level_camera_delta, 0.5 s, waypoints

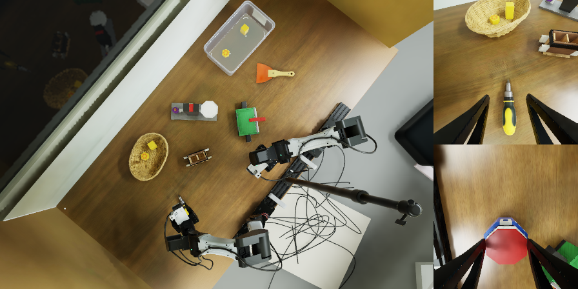R 193 1343 2, -22 96 -20, -73 -2 69, 60. L -158 1319 -205, -35 72 60, 86 0 50, 54. Camera 1424, 0 100 6, 100 0 0

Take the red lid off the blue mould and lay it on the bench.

R448434506502504500460 L500500500500500500501
